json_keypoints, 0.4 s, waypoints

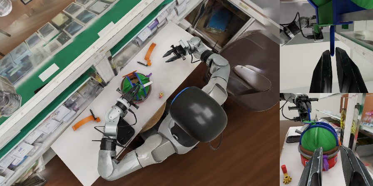R 263 -180 159, 22 97 5, 98 -22 1, 21. L 241 24 194, 19 -95 -23, 98 18 5, 5. Camera 82 155 919, 18 -16 -97, -67 -74 0
{"right": {"points": [237.1, -297.0, 152.5, 243.4, -175.6, 158.9, 283.5, -184.7, 159.2]}, "left": {"points": [218.4, 138.9, 222.1, 253.4, 26.8, 194.6, 228.8, 22.2, 193.3]}}

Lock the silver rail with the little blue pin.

{"right": {"points": [237.0, -297.0, 152.3, 243.6, -175.6, 158.8, 283.5, -184.7, 159.1]}, "left": {"points": [218.0, 139.5, 217.0, 251.3, 27.4, 188.4, 231.7, 23.5, 187.5]}}
